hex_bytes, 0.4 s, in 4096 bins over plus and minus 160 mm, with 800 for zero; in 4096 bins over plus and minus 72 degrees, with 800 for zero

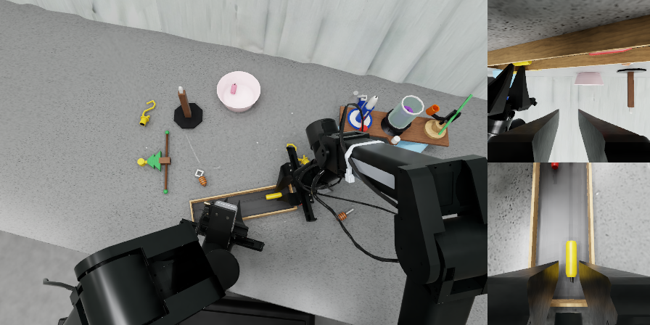R 96 716 197, -48 87 -11, -19 1 98, 21. L -14 655 157, 26 35 90, -96 1 28, 24. Camera 743, 2 93 36, 100 -2 0

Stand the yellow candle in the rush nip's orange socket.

7F4805838800800800CAB800800800800800800B90
